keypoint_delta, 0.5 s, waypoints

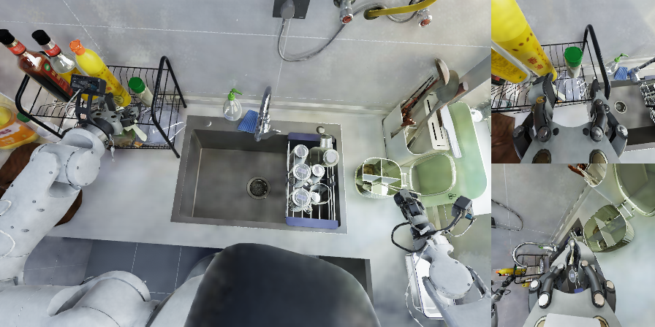R 470 726 155, -4 34 94, 53 81 -27, 3. L -331 597 375, 15 46 87, 99 0 -17, 64. Camera 931, 0 95 32, 100 0 0

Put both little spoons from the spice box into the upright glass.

R407511520455524483455514489 L500500500504500500496500501
